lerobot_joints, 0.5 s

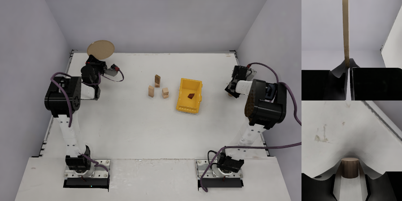R joints -16 113 61 2 22 26, 420 -466 24, 47 -50 -73, -71 -70 2, 30. L joints 0 123 57 67 2 94, 562 340 159, 100 -1 -2, -2 0 -100, 5. Camera -115 15 870, 49 0 -87, 0 -100 0
{"right_j1.pos": -15.9, "right_j2.pos": 113.3, "right_j3.pos": 60.7, "right_j4.pos": 1.7, "right_j5.pos": 22.0, "right_j6.pos": 26.4, "right_grip.pos": 32, "left_j1.pos": 0.1, "left_j2.pos": 123.0, "left_j3.pos": 56.6, "left_j4.pos": 67.0, "left_j5.pos": 1.6, "left_j6.pos": 94.3, "left_grip.pos": 5}

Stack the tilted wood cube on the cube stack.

{"right_j1.pos": -6.1, "right_j2.pos": 108.3, "right_j3.pos": 68.7, "right_j4.pos": -14.3, "right_j5.pos": 25.8, "right_j6.pos": 5.7, "right_grip.pos": 20, "left_j1.pos": 0.1, "left_j2.pos": 123.0, "left_j3.pos": 56.6, "left_j4.pos": 67.0, "left_j5.pos": 1.6, "left_j6.pos": 94.3, "left_grip.pos": 0}
